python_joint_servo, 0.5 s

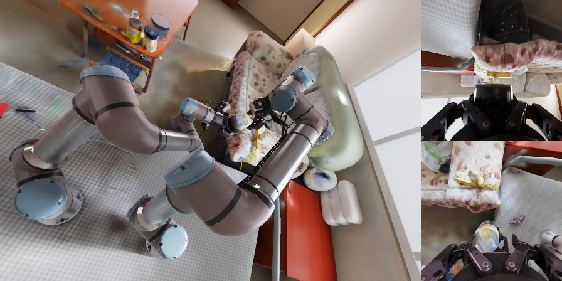R joints 67 -79 64 -75 -90 -121, 562 -331 281, 0 0 -100, -99 -15 0, 87. L joints 46 -55 94 -204 -117 7, 586 -321 168, 30 -93 -21, 95 30 0, 85. Camera -6 -12 801, 55 -25 -79, 26 -85 45
right.servo_j([1.161, -1.383, 1.114, -1.301, -1.580, -2.119])
right.gripper.move(0.087)
left.servo_j([0.801, -0.957, 1.633, -3.567, -2.049, 0.131])
left.gripper.move(0.085)

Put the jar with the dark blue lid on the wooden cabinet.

left.servo_j([0.778, -0.969, 1.640, -3.560, -2.069, 0.137])
left.gripper.move(0.045)
